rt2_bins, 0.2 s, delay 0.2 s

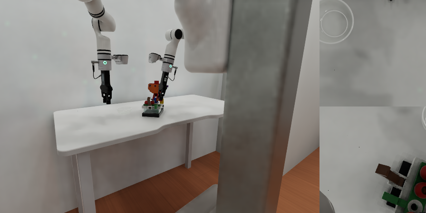R 274 49 106, 7 20 -98, 92 -38 -2, 25. L 316 327 114, -1 2 -100, -100 -5 1, 30. Camera -428 576 273, 78 -58 -24, -60 -80 0

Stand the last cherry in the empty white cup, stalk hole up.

0 133 129 128 128 128 128 159 128 128 128 128 128 128 131
